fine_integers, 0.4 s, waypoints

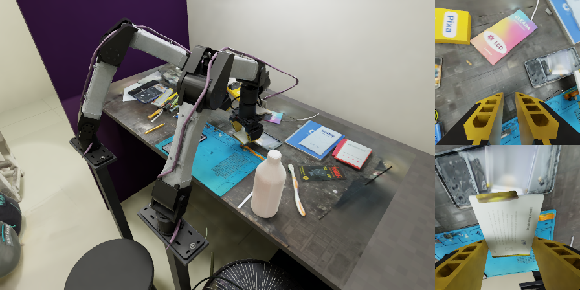R 396 -156 62, -1 0 -100, -20 -98 0, 64. L 474 0 73, 48 -30 -82, -36 -92 13, 18. Camera -199 -588 621, 56 53 -64, 69 -72 1
39555,-15600,6163,-31245,3178,103,6397,47377,10,7299,27576,-4636,8081,1779

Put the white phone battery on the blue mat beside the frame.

27211,-9882,5624,-31365,1148,740,5326,44834,14122,8966,30530,-1022,2514,1900
